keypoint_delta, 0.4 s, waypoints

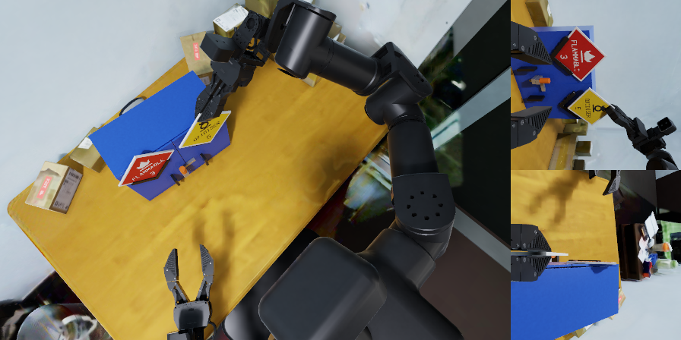R -130 698 363, -55 70 -45, -63 1 78, 5. L -165 803 51, -15 0 99, 99 0 15, 60. Camera 1028, 0 95 31, 100 0 0

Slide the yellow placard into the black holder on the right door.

R498501503496501506502500498 L500500500504500501496500499
